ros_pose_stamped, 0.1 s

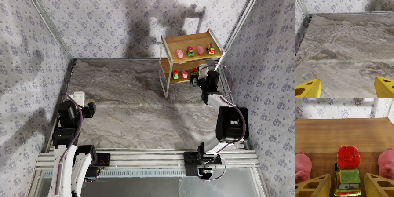R 460 -300 178, 91 18 -37, 19 -98 -1, 38. L 234 312 238, 87 3 -49, 3 -100 0, 59. Camera -167 0 959, 51 -1 -86, -1 -100 0
right_pose: {position: {x: 0.4599, y: -0.2999, z: 0.1779}, orientation: {x: -0.826, y: -0.077, z: -0.556, w: 0.057}}
right_gripper: {position: 0.0380}
left_pose: {position: {x: 0.2342, y: 0.3124, z: 0.2384}, orientation: {x: -0.864, y: -0.012, z: -0.503, w: 0.009}}
left_gripper: {position: 0.0589}

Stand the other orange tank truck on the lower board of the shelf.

right_pose: {position: {x: 0.4168, y: -0.3063, z: 0.2064}, orientation: {x: -0.824, y: -0.076, z: -0.559, w: 0.056}}
right_gripper: {position: 0.0375}
left_pose: {position: {x: 0.2343, y: 0.3125, z: 0.2381}, orientation: {x: -0.865, y: -0.012, z: -0.502, w: 0.010}}
left_gripper: {position: 0.0595}
